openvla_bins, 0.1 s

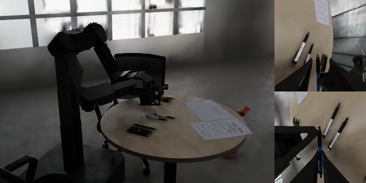R 76 74 1860, 31 58 76, 2 79 -61, 10. L 131 63 1872, 37 74 -55, 2 -60 -80, 47. Camera 797, 0 -94 -34

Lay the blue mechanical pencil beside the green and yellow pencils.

128 128 128 128 128 128 10 128 128 128 128 128 128 122
